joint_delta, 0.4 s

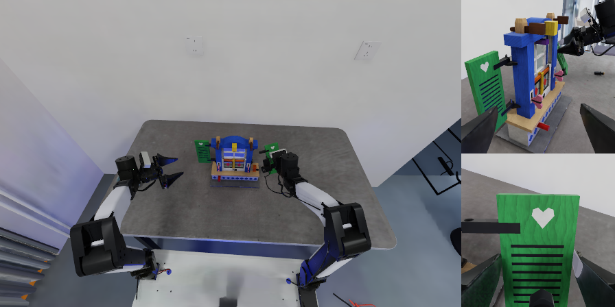R joints 15 93 56 17 2 -9, 479 -187 179, 89 19 -41, 27 -95 16, 64. L joints 17 78 46 3 76 29, 344 231 243, 49 -86 -14, -87 -50 1, 75. Camera -105 -5 890, 64 3 -77, 5 -100 1

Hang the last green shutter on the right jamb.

R568544447777645575459 L500500500500500500501
